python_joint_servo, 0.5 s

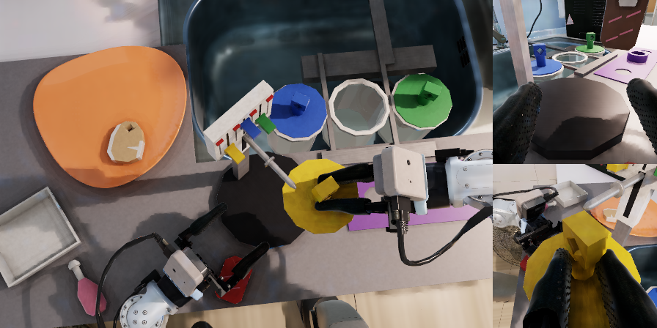R joints -29 -69 -1 -25 62 43 51, 258 -84 200, 26 90 -36, 96 -27 0, 20. L joints -4 24 -12 -4 -25 -5 -49, 262 26 77, 44 -90 4, -90 -44 0, 69. Camera 163 45 803, 25 -7 -97, -28 -96 0
right.servo_j([-0.498, -1.207, -0.025, -0.428, 1.089, 0.758, 0.891])
right.gripper.move(0.020)
left.servo_j([-0.075, 0.424, -0.211, -0.068, -0.436, -0.095, -0.850])
left.gripper.move(0.069)

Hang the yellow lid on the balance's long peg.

right.servo_j([-0.591, -1.174, 0.079, -0.412, 1.053, 0.742, 0.970])
right.gripper.move(0.008)
left.gripper.move(0.070)
